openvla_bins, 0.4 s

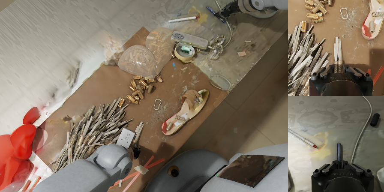R 326 -368 1176, -33 -8 94, 75 -63 21, 12. L -42 179 996, 15 -1 99, 90 41 -14, 24. Camera 1018, 0 -31 -95

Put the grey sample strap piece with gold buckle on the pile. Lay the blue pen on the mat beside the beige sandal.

125 126 105 128 127 127 0 139 131 116 128 128 128 0
